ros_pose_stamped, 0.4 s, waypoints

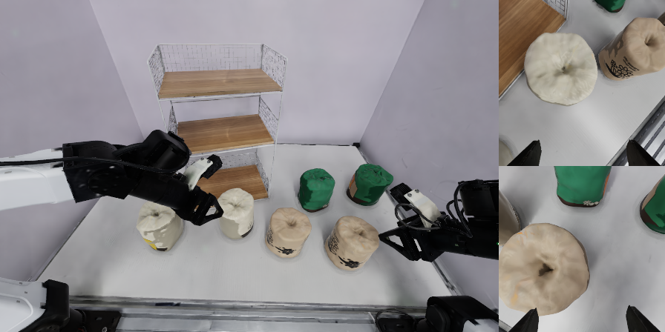R 177 -345 163, 56 30 -77, 47 -88 1, 70. L 210 102 199, 31 -53 -79, -65 -72 22, 71. Camera -87 6 590, 76 0 -66, 2 -100 2
right_pose: {position: {x: 0.1772, y: -0.3453, z: 0.1632}, orientation: {x: -0.912, y: -0.231, z: -0.329, w: 0.079}}
right_gripper: {position: 0.0701}
left_pose: {position: {x: 0.2103, y: 0.1017, z: 0.1989}, orientation: {x: 0.895, y: -0.306, z: 0.247, w: 0.209}}
left_gripper: {position: 0.0707}

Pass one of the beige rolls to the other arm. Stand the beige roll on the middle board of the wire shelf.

right_pose: {position: {x: 0.1758, y: -0.3414, z: 0.1619}, orientation: {x: -0.910, y: -0.239, z: -0.329, w: 0.086}}
right_gripper: {position: 0.0698}
left_pose: {position: {x: 0.1976, y: 0.0388, z: 0.2020}, orientation: {x: 0.856, y: -0.392, z: 0.262, w: 0.213}}
left_gripper: {position: 0.0699}
